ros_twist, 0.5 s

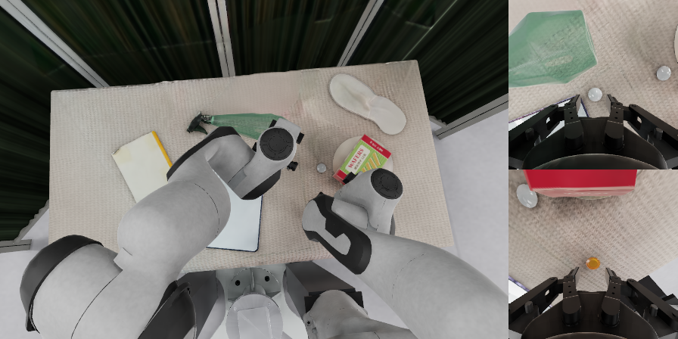R 283 -250 44, -17 17 -97, -72 -70 0, 46. L 470 -116 41, 10 -6 -99, -53 -85 -1, 46. Camera 278 -36 985, 17 -2 -98, -9 -100 0

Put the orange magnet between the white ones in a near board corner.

right_twist: {linear: {x: 0.000, y: -0.001, z: -0.027}, angular: {x: 0.00, y: 0.00, z: 0.00}}
right_gripper: {position: 0.046}
left_twist: {linear: {x: 0.001, y: -0.006, z: -0.025}, angular: {x: 0.00, y: 0.00, z: 0.00}}
left_gripper: {position: 0.046}
